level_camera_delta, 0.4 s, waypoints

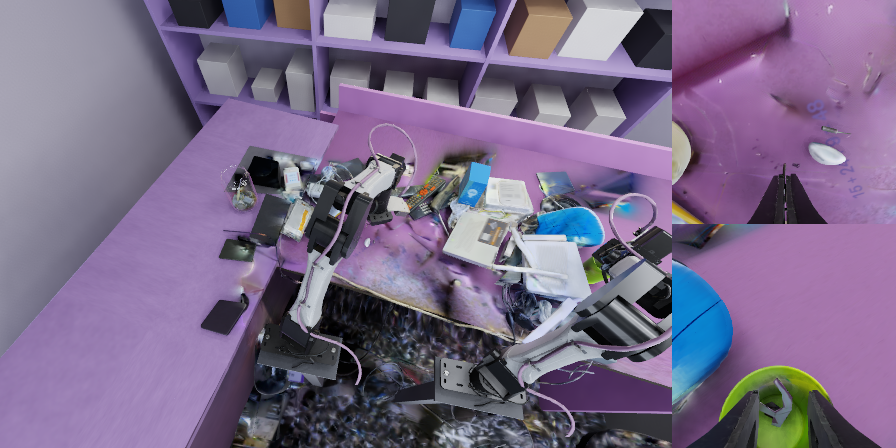R 770 729 346, 66 63 42, 57 -5 -82, 24. L 119 790 495, -2 100 -1, 23 -1 -97, 1. Camera 831, 0 85 53, 100 0 0

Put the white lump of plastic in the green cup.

R333478526479482515501 L355419532519459498499
